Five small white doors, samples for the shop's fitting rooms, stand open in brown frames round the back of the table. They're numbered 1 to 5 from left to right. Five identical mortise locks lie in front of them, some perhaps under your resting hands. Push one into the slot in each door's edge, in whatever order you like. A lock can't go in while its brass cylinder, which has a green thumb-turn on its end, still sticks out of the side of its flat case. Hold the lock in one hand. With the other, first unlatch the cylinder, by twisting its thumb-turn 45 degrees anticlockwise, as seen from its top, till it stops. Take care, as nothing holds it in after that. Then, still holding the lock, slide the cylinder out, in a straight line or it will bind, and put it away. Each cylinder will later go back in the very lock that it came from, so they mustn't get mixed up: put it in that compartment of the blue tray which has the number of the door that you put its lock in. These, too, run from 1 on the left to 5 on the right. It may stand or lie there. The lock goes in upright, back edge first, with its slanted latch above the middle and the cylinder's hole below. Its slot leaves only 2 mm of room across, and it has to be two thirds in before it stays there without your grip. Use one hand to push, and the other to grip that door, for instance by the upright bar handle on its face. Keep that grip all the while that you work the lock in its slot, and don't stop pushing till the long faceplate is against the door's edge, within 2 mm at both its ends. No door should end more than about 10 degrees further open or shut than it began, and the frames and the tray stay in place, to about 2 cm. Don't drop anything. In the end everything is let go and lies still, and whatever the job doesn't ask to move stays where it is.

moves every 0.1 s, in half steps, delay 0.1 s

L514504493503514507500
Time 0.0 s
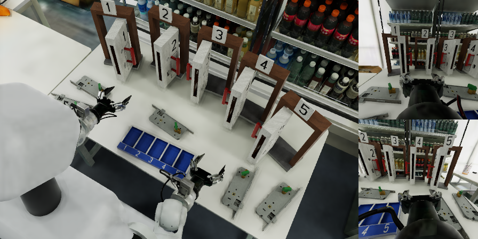C560 R528767363556531577582490444090e471748219 L437760443552526582584501446090e346756306

L528506484510528515500
L532508484511534519500e421474567
L534510484510534520500e426472573
L534508484508534521500
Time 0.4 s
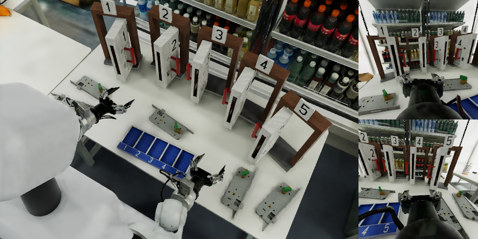C560 R528767363556531577582490444090e471748219 L443762440564527572572512432090e337753314

L536508483508534521500
L535504485508534521500
L535502485507534519500
L533498486508534521500
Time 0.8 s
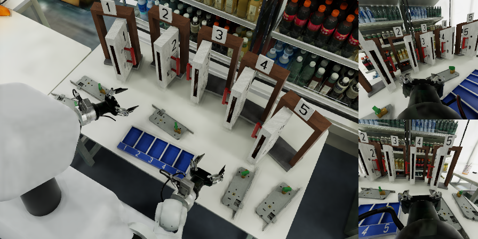C560 R528767363556531577582490444090e471748219 L450763435575534556551524417090e328748328

L533498486506534522500
L534496488506534522500
L533494491508532521500
L532492489509532522500
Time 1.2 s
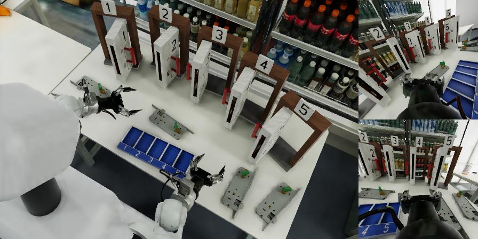C560 R528767363556531577582490444090e471748219 L457764431581544538525534409090e324742345

L532492489507532523500
L533490491507532523500
L532488493508530525500
L531488492506528526500
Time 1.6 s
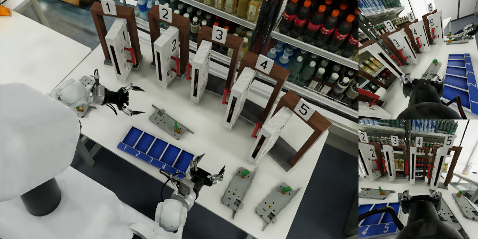C560 R528767363556531577582490444090e471748219 L464764427580557521497539408090e326736362

L533486491506528526500
L533488491505528529500
L532488493505526529500
L534488492503524530500
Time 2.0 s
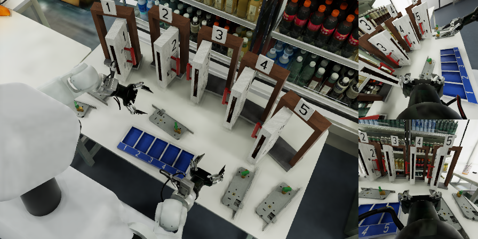C560 R528767363556531577582490444090e471748219 L469763424569572508470538412090e336729379

L533494491502524532500
L533498491500522533500
L530504492500518533500
L522512496500514531500e576438561
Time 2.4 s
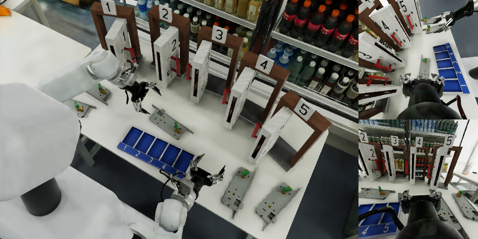C560 R528767363556531577582490444090e471748219 L475764420551586498449529419090e351721393

L516514497499510529500e563434552
L507514501499506525500
L507506501500504513500
L504508503500502513500e526460521
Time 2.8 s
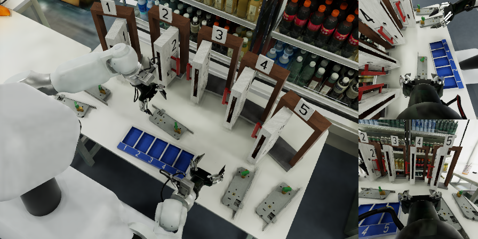C560 R528767363556531577582490444090e471748219 L477767419534594494439517423090e363711402

L500512500498502519500e535448526
L504512503499504521500
L503512501498504519500
L504508503499502512500
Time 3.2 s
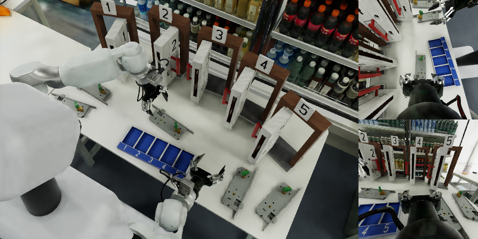C560 R528767363556531577582490444090e471748219 L478770419523597491436508424090e370704406

L502502504e510468511
Le497472508
L495498509
L497500504
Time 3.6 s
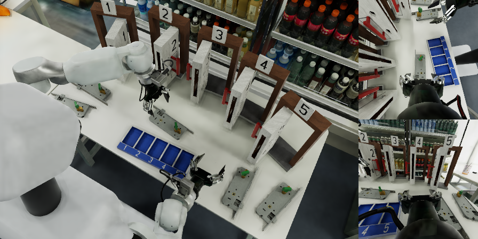C560 R528767363556531577582490444090e471748219 L478770418519598491435506424090e373700407

hold
hold
hold
hold
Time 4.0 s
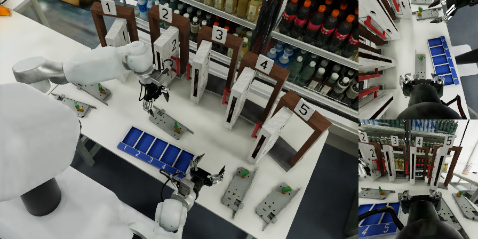C560 R528767363556531577582490444090e471748219 L478770419519598491435506424090e373700407

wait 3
L507528497
L514558493502498499500
L509552487
L506550486e510498502
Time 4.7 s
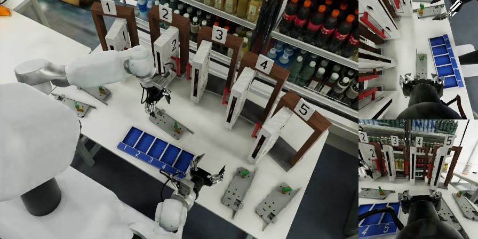C560 R528767363556531577582490444090e471748219 L479776419520598492436507423090e374702407

L513550494e512494503
L505550496499500503500
L505540493
L505538493
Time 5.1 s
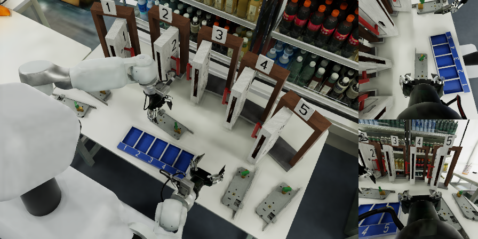C560 R528767363556531577582490444090e471748219 L481785418520598492436507423090e376703407

L505534493
L504522494e508494503
L503518496e508490503
L503516501
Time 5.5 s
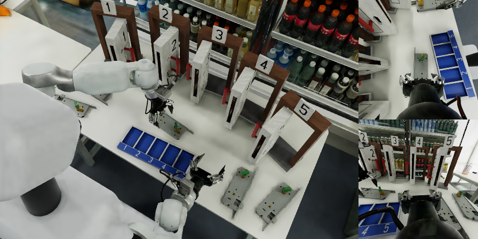C560 R528767363556531577582490444090e471748219 L482790416520598491437506423090e377704406

L504516498
L505518493
L504520494
L504518494
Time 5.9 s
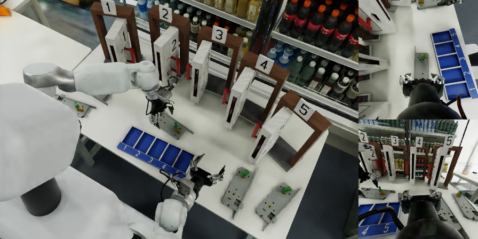C560 R528767363556531577582490444090e471748219 L483793417520598492437506423090e378704406

L503512496501500502460
L501508497501500502460
L501504497500500500460
L501504497500500500460
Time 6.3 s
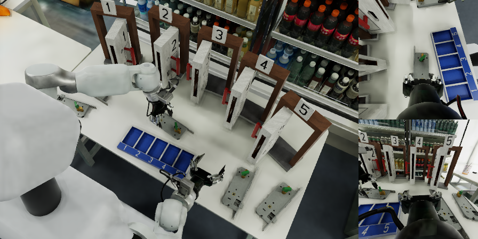C560 R528767363556531577582490444090e471748219 L483794416519598492437506423068e379705406

L501504497500500500460
L501504497500500500460
hold
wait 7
R479498508508492512460 L501474497
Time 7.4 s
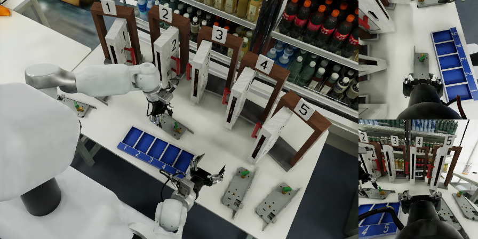C560 R528767363556531577582490444090e471748218 L483794416519598492437506423068e379705406

R460498515513484523460 L501444497
R457496512515484526460 L504436503509516500490
R459494511515486526471 L510444511518528500490
R458494509515486526482 L506460504520534504490
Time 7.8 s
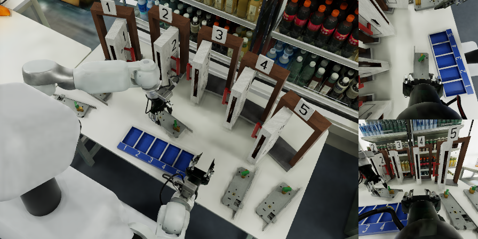C560 R520767366543531585588509452045e471746216 L482788416517598494432508427068e378700407

R460494508514486524492 L504464500518536505490e517444512
R462496509512488525500 L507462501518538505490e517440512
R464498508512490525500 L504460509518536505490
R464500508511490523500 L504462509516536506490
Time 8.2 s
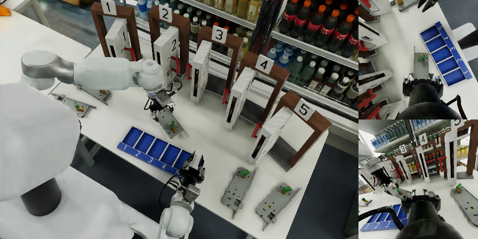C560 R512766368528529591588530463032e470744214 L481783416513599503415512448068e381691409

R463502507509490524500 L503464507516538506490
R468500507509490524500 L503464507515538504490e512446506
R468500507511492523500 L502466508513536505490e509442505
R469502506509492522500 L500466513514536506490
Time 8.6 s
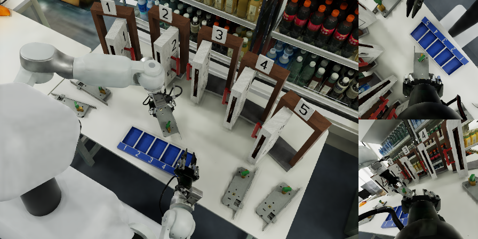C560 R504765370516525595583548473032e469744214 L480778417510599509404512474068e383684410

R468502507509492522500e504500500 L499468512514538506490
R470500508508492521500 L499470507513538505490
R469502508507490519500 L498472505512538506490
R469500510507490519500 L498476501512538506490e504452498
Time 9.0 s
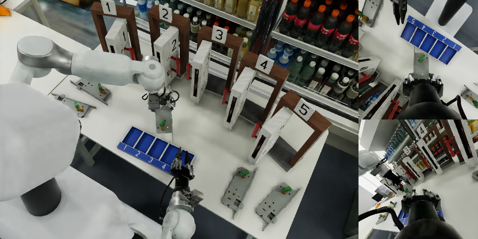C560 R498765372507521598576563482032e469744214 L478774418509599515400509502068e384676410

R471500509507492519500 L498478496512536506490e505450497
R471500509509492518500 L502480490512538506490
R471502509507492519500 L505482487512538506490
R476502509506492517500 L507482483510538506490
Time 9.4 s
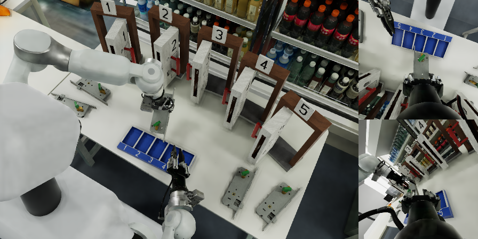C560 R492765374498515599567573490032e469745215 L476772417509598519404503529068e384670410

R474498510505492515500e513506509 L511482481510540506490
R477502511504492513500e515506508 L512482483510538506490e515466495
R478500510504492513500 L512482483509538505490e513466494
R481502511504492513500 L513480485509540505490
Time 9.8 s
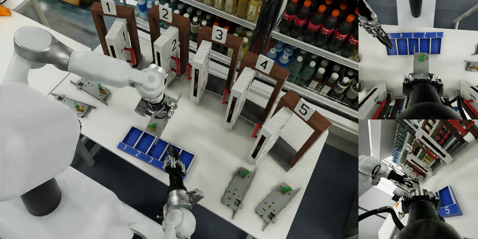C560 R488765376491511599559580496032e471747217 L477771413510597522416496554068e386666410

R481500511503492512500 L511482486508538507490
R483500510503494512500 L513482485507538505490
R486498511505494511500 L515480486509538505490
R487502511503494510500 L514480487507538505490
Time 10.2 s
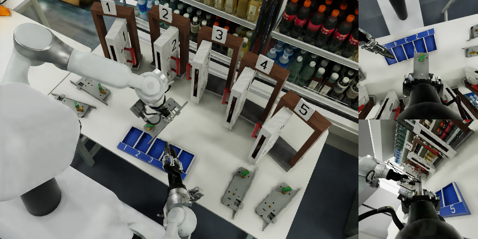C560 R484765378486507599552585502032e472748220 L478769410511597523435490575068e388662409

R490502511503494510500 L515480484507540505490
R490500511503494507500e523506511 L515480486506538504490
R492500511503494507500e525504510 L515482486506538504490e511462490
R491500509501496506500 L517480485504538505490e514454489
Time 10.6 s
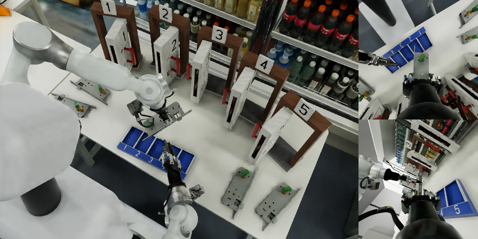C560 R483765380481504598547588505032e474750222 L479767407514596523459485590068e389659408

R493502508501496506500 L515478490507540505490
R493502508503496505500 L516480492506538504490
R495502507 L512480492506538504490e538398455
R495500504e519498502 L504484505505522502490e528426462
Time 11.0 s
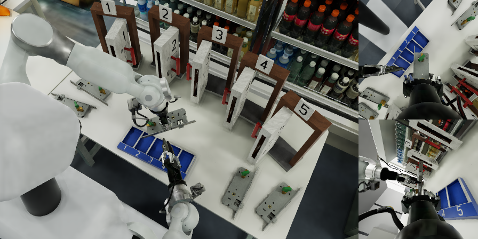C560 R482765381479502598543590508032e476751224 L482765403517597519486483598068e394647404

R497498504499498503500e520498499 L503486507505518502490
R496502502 L510488502504524503490
L513488494503524501490e515468480
R498502501501498502500 L514486498503524501490e517464476
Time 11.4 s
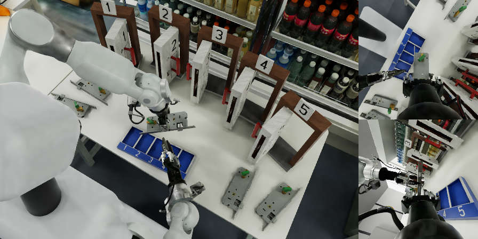C560 R481765382478502598542590508032e478751224 L483764402518597517503483598068e398639400

L511488499503526501490
R498502501 L511490499503524501490
L509490500502514499490e514476482
Re511498499 L507490505e514476482
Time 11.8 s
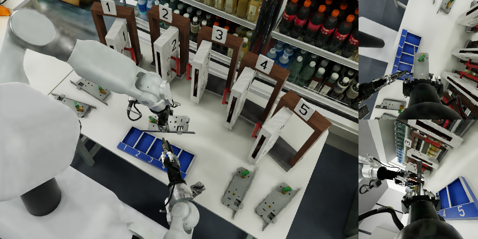C560 R481765382478501597542591508032e478751224 L484764400520597513520483596068e400635397

Re511498499 L505490511
L504492509
L507492505
L507490505
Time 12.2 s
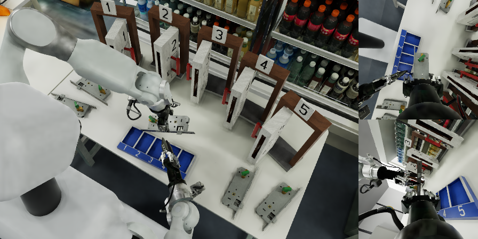C560 R481765382477501597541591509032e479751224 L484764400520597513521483596068e401633395

L506492504
L506494504
L505498502
hold
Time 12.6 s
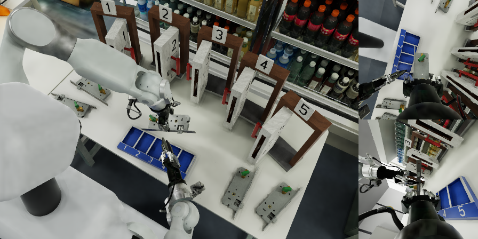C560 R481765382477501597541591509032e479751224 L485763401520597514521482596068e401632395

hold
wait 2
R489502519
R479502535501502502500
R483500528
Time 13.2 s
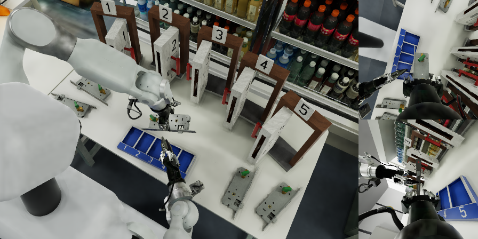C560 R480765384477501597541591509032e479752226 L485763401520597514521482596068e401632395

R487502524
R491504527
R488500526
R493500521
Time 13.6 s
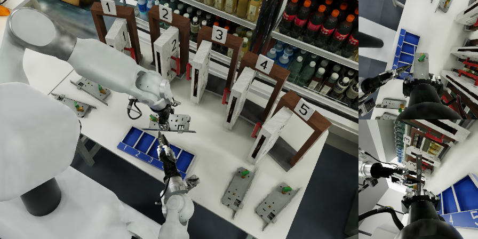C560 R477766390478501598541591509032e478755231 L485763401520597514521482596068e401632395

R495500518
R494500516
R495500513e514502511
R496500515e516502510
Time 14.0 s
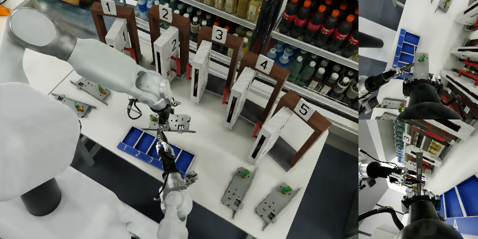C560 R476766393478500598541591509032e477756234 L485763401520597514521482596068e401632395

R496502515
R495500513
R497500508500500500467
R499500503502500499467
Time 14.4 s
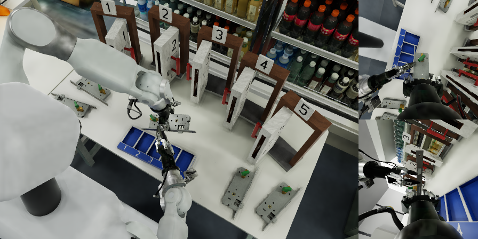C560 R475766395478500598541591509027e479757236 L485763401520597514521482596068e401632395

R500500500500500500479
R498500501500500500481e508498498
R498500501500500500481e508498498
R497500499500500500480
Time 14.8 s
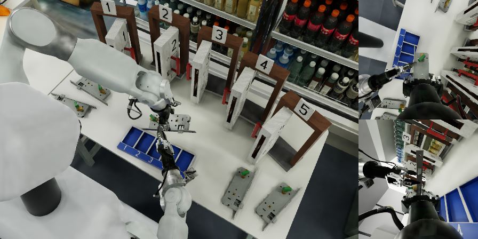C560 R475766396478500598541591509020e480757236 L485763401520597514521481596068e401632395

hold
hold
L497500499500498500517
L497500499500498500517
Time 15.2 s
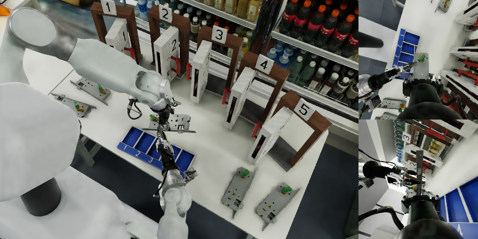C560 R475766396478500598541591509020e480757236 L485763401520597514521481596068e401632395

L500500500500500500515
R504486503 L496502500499500503505
R504484503 L496502500
R504486503
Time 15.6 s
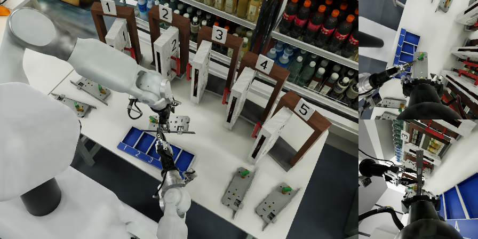C560 R474767395478502598541591508020e480757235 L485762401520597514521482596084e401632395

R504490503
R503494501
hold
L492462493
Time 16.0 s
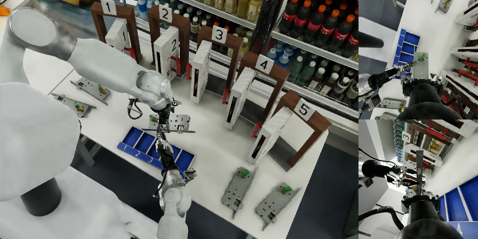C560 R475766396478501598541591509020e480757236 L485762401520597514521482596084e401631394

L485424487
L488426493500516491500e457434465
L487452495500532487500e452444470
L467476505502536490460
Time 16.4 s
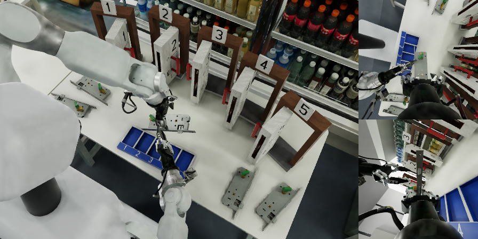C560 R475766396478500598541591509020e480757236 L484751399524596512528481594084e395624391

L467482505501536488460
L466488503500536487463
L464492504502536486482e436492500
L463496507505534487493e437496499
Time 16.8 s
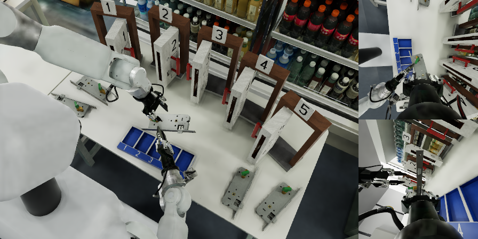C560 R475766396478500598541591509020e480757236 L479748401536593505551476583041e382620390

L461500507505534487500
L462502505504534485500
L461504507506532484500
L463508507507532483500
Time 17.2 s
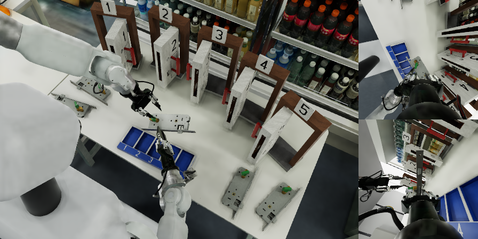C560 R475766396478500598541591509020e480757236 L473748403547588499567465565037e370621391

L466510508507532483500
L475524508506522488500
L486532507502512495500
L490534503500508496500
